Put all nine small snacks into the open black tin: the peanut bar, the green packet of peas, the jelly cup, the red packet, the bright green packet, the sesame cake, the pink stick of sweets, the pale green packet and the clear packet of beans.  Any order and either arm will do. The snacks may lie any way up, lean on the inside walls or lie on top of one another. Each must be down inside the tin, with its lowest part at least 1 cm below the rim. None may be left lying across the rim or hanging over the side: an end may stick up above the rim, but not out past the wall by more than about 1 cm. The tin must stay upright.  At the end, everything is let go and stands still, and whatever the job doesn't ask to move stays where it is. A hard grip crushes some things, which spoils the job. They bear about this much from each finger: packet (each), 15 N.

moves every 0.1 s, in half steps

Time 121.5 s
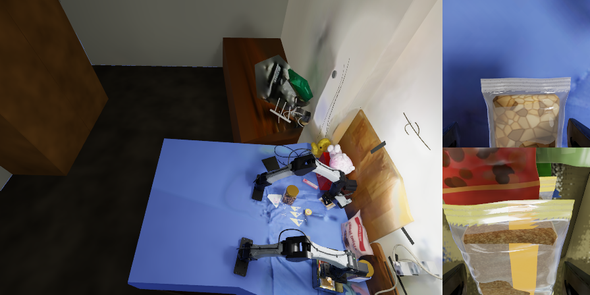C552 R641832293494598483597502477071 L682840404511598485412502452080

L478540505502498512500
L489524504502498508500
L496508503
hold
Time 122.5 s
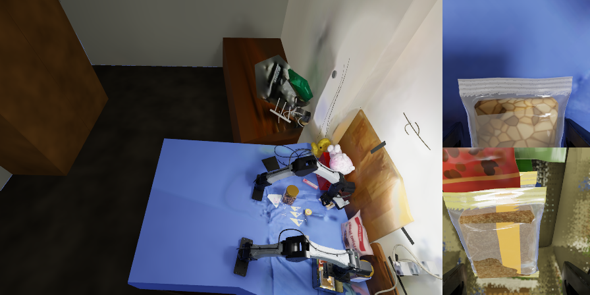C552 R643827293497599483597499477071 L680844404507599486412499452074

R494440489523500491500 L500496500500500500494
R479444488527500492500 L500496500500500500494
R452456496530500496500 L502496500500500500494
R439458503531500493500 L502496500500500498494
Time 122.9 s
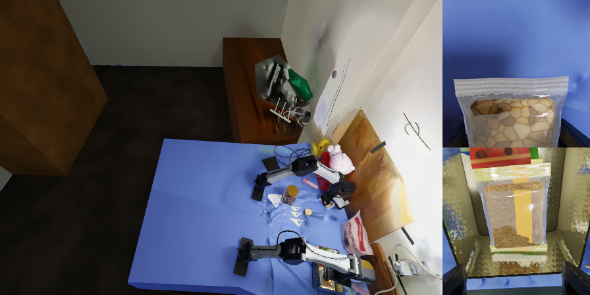C552 R639818291499600494597500474071 L680844404507599486412499452065

R443470510527498494500 L504496499500500498495
R445480510526498497500 L502496500
R445488512526498499500 L500496500
R451492508524498499500 L502496500
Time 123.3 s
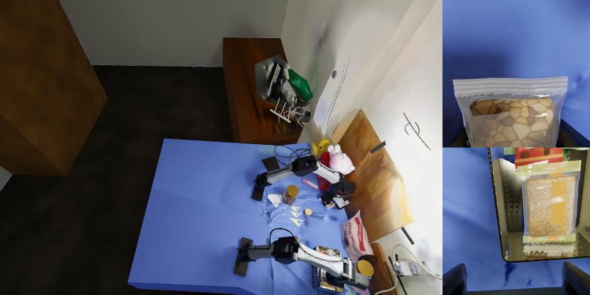C552 R628812291501600506596501472072 L680844404507599486412499452062

R460490506520498496500 L502496500
R461488508520498496500 L501466494501502494500
R455486508522498495500 L501438485499504488500
R462486504520498496500 L503424487499504484500
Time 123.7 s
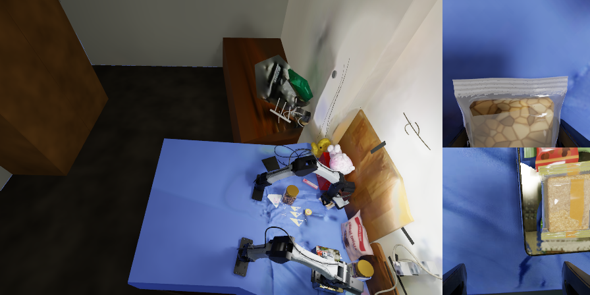C552 R621809291504599515596501471072 L679843404507599486412499452062

R456484505520498496500 L493406477495508478500
R453484508522498495500 L476400464494512479500
R459488509520498496500 L472420465495512485500
R467490507518498496500 L463430459491516486500
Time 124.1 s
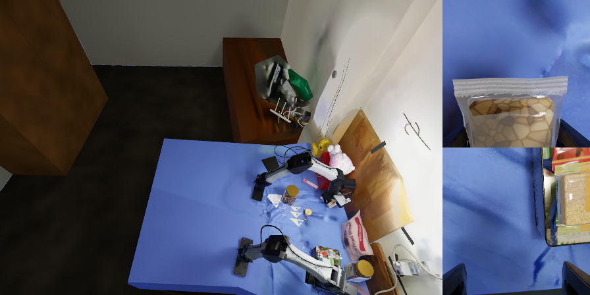C552 R613805291506597521595500470072 L676831401514598483411505455062

R471494510518498496500 L452438457487518488500
R479498508514498499500 L445440444485520489500
R489500506510498500500 L450434429483522485500
R495504507508498500500 L456440419481524488500
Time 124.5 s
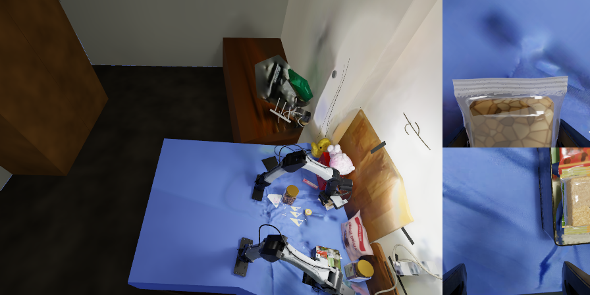C552 R611804291507597525596501470072 L668824393516596477408506461062

R497504505508498500500 L458446415481522490500
R497506505508498500500 L463454412484520491500
R496506503506500501500 L465456409484520493500
R496506503 L467456411485516495500
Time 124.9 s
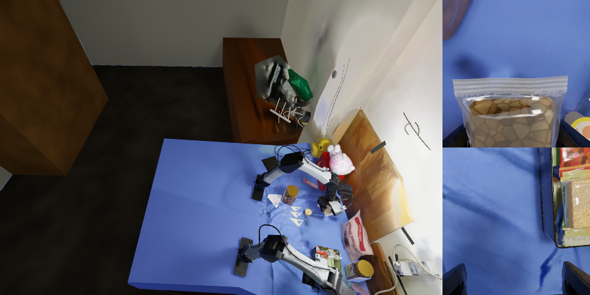C552 R611804292508596527596501471072 L663821382514594471405505470062

R498506502 L473458410485514495500
L478458405485514495500
L481458402485514495500
L483466401487514497500
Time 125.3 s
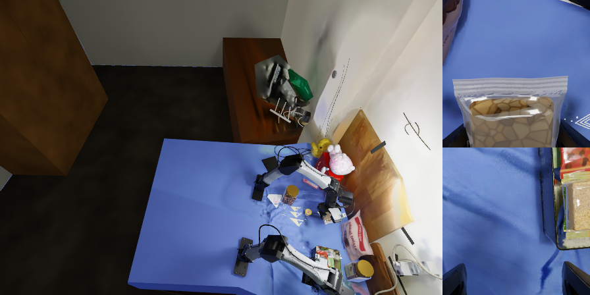C552 R610804292508596528596501471072 L658816367512592464402505479062

L481480402490514500500
L480488404493514504500
L478486405492514502500
L482478404490514500500
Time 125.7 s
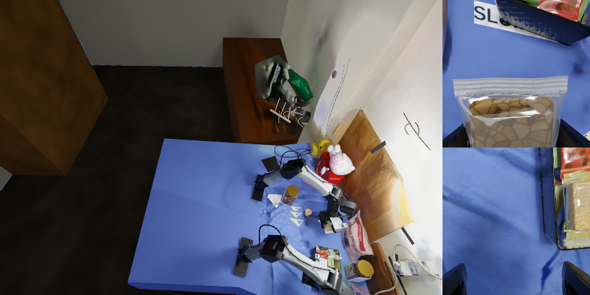C552 R610805292508596528596501471072 L654815353508592461401503487062

L480476404489512498500
L480476404489514498500
L478480405489514498500
L478482405489514498500
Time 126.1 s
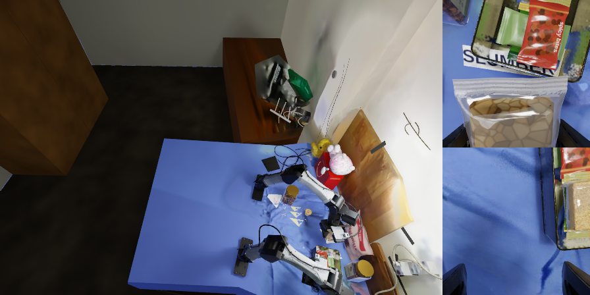C552 R610805292508596528596501471072 L651813340507590458400504493062

L476488405490516500500
L475494403490516500500
L475498403490518500500
L475516411492520502500
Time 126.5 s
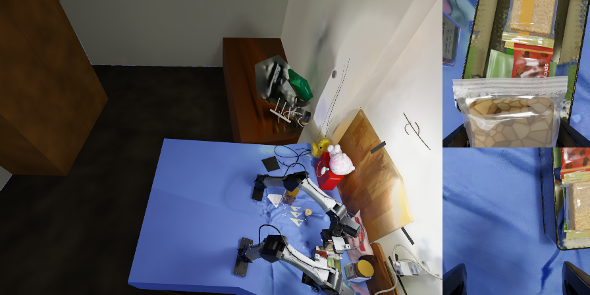C552 R610805292507596528596501471072 L648813326504589454400504501062

L479532419492522502500
L481540428492524502500
L485528448494520501500
L491524465494520501500
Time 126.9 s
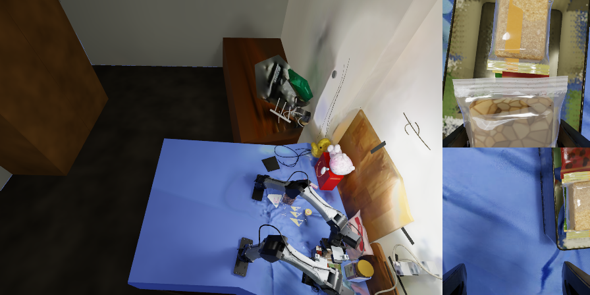C552 R610805292507596528596501471072 L646821316497588453400501509062

L497520476494518501500
L498524482496518501500
L499528488496516501500
L502524489496516501500
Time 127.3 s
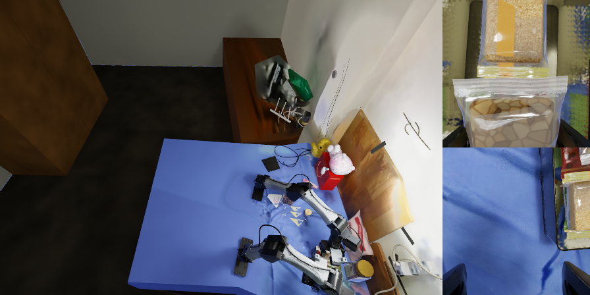C552 R610805292507596528596501471072 L645825314492589454401499515062

L501516487496514499500
L501516487496512499500
L502514489496512499500
L504512489496510499500
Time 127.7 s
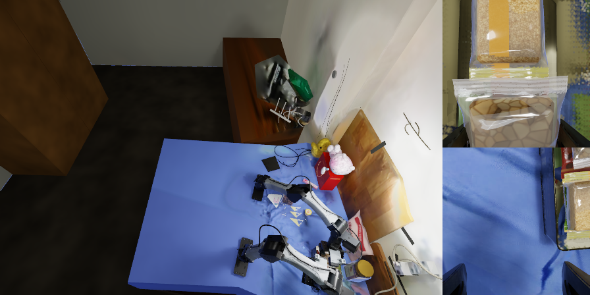C552 R610805292507596528596501471072 L644828314490589455402499519062

L506512489496510501500
L504508491496508501500
L506502491494508499500
L507496492493506497500
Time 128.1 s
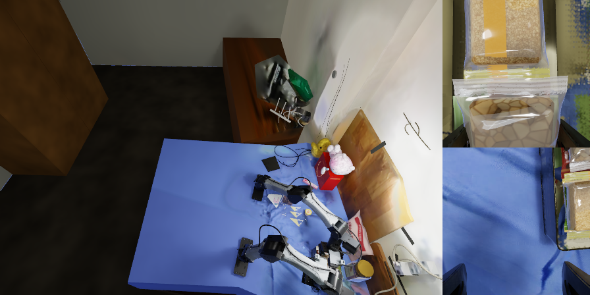C552 R610805292507596528596501471072 L644830313488589455402498521062

L507496492493506497500
L507496494493504497500
L507496494494504499500
L504498497
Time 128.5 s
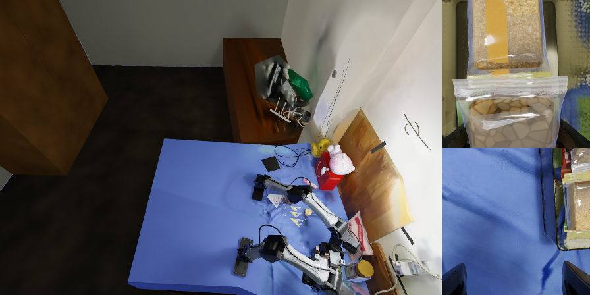C552 R610805292507596528596501471072 L645830313488588454403499522062

hold
hold
hold
hold
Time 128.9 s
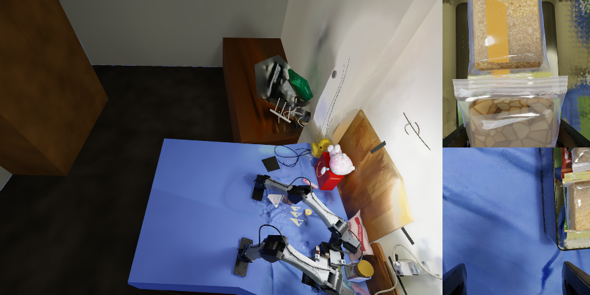C552 R610805292507596528596501471072 L645830312488587453403499523062

hold
hold
hold
hold
hold
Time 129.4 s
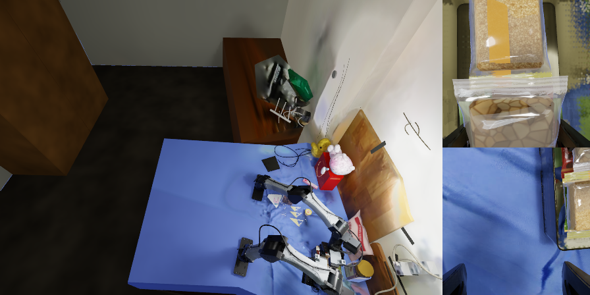C552 R610805292507596528596501471072 L645830312488587453403499523062

R500498500500500500489 L500502502502500500509
R500498500500498500489 L500500502500500500509
R500498500500500500495 L502500500500500498505
hold
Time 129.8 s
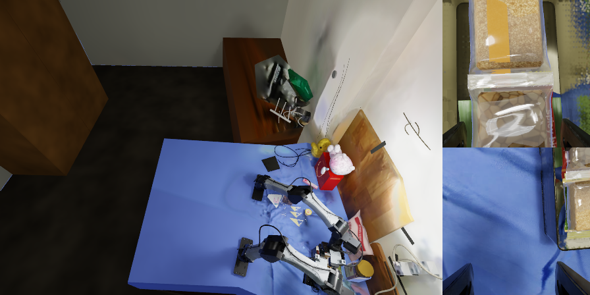C552 R610805292507596528596502471061 L645830313488587453403498523070

hold
hold
hold
hold
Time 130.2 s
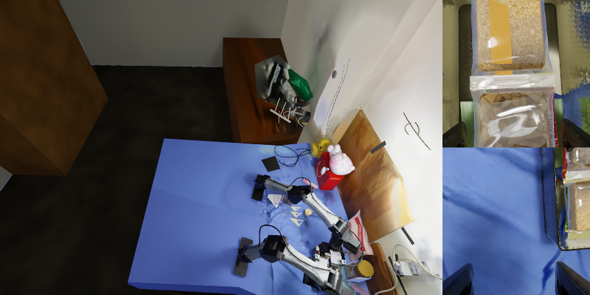C552 R610805292507596528596502471061 L645829312488587453403499523070

L499480523502494500500
L498456541502490500500
L500442541500490498500
R509502523 L514410546494484491500
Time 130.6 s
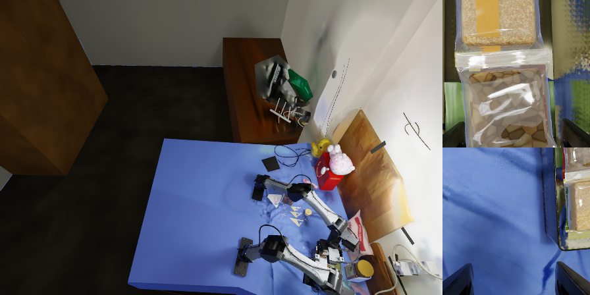C552 R610805292507596528596502471061 L644830318487588455402496521070

R516504546 L516404556494478489500
R519506563498500500500 L516412568498474490500
R520504575 L517426578498472492500
R518500574 L516440585500472492500
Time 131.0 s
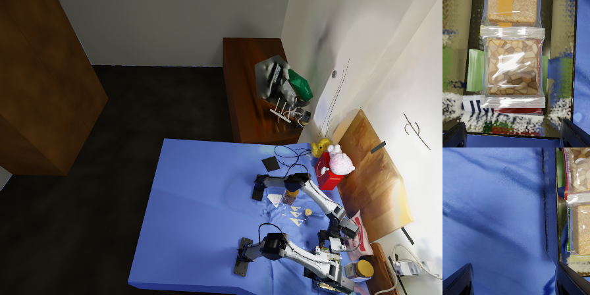C552 R613807300504596528596504472061 L646821326493588452401499512070

R517496572495504497500 L510448588501472494500
R517494572495504497500 L508452588501472494500
R517496572495504497500 L506456589501474494500
R515496572495506497500 L506458589501474494500
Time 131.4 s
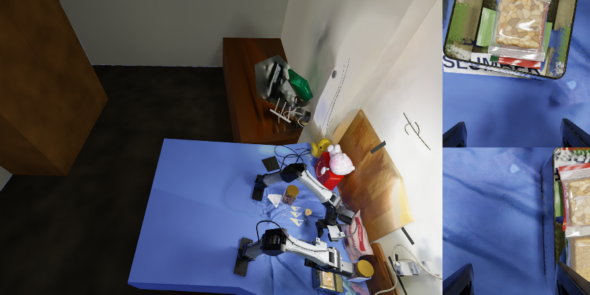C552 R617809312504596526596504473061 L647816342501588453400500499070

R515496572495506497500 L507462591501474494500
R515496572495506497500 L507464591501474494500
R515496570495506497500 L505468591501474494500
R515498570498506498500 L504470589501474494500
